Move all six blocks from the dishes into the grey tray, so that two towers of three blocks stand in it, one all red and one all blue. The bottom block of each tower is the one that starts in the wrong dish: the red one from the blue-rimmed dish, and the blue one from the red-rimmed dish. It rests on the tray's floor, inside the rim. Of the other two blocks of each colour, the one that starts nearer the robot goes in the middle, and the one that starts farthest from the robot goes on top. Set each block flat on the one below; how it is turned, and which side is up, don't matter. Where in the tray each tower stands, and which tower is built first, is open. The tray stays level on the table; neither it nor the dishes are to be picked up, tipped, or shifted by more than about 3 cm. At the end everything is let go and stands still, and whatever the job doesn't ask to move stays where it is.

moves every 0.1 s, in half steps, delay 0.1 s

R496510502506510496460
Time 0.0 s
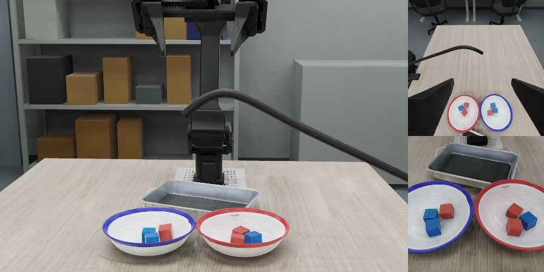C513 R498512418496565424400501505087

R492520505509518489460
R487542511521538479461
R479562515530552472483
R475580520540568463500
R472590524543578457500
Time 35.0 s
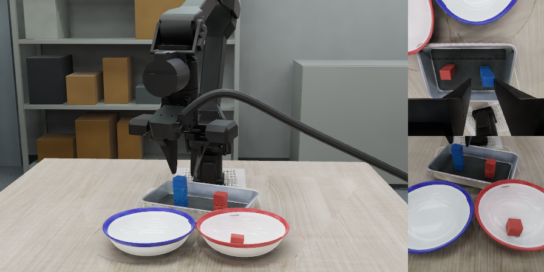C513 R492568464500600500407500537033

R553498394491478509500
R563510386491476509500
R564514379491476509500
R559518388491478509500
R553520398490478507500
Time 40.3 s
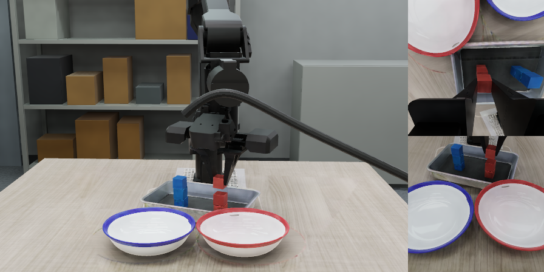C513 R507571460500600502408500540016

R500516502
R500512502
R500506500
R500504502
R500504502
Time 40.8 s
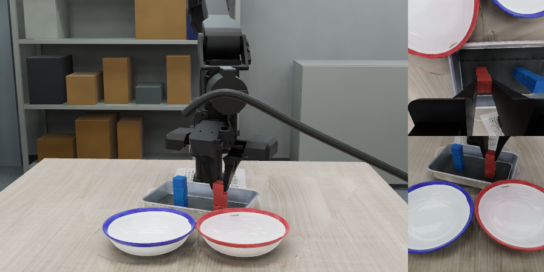C513 R508574460500600502408500540016

hold
R500504502
R498504502
R498504502
hold
R500504502
R500504502
R500502502502500500531
R500502502502500500531
R500490500500500500521
R500478500
R500460502
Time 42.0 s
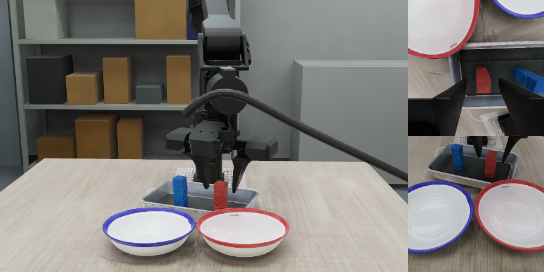C513 R508573460500600502408500540047

R500448502
R500440500
R500440500
R500452500
R500466500
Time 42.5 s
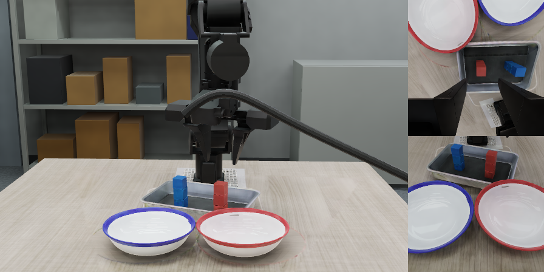C513 R508560460500600502408500540046

R498484500
R500494500
hold
hold
hold
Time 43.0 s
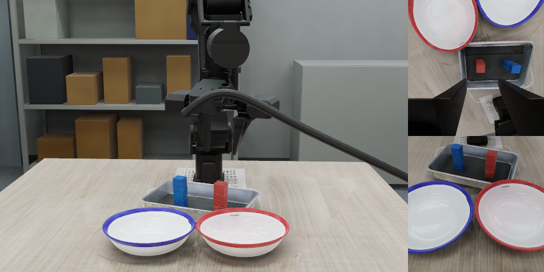C513 R508557460500600502408500540046

hold
hold
hold
hold
hold
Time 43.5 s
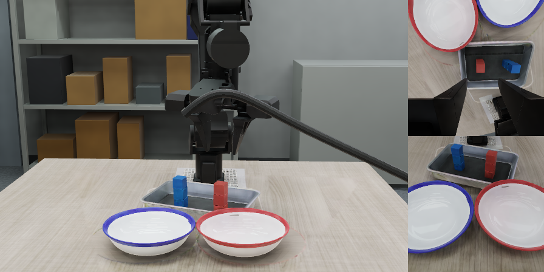C513 R508557460500600502408500540046

hold
hold
hold
hold
hold
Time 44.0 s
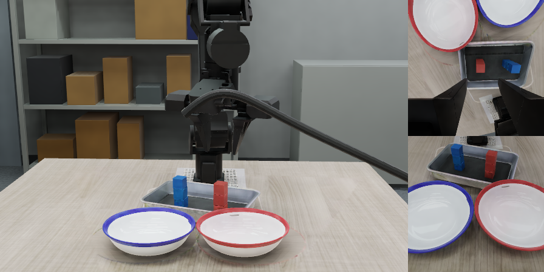C513 R508557460500600502408500540046

done
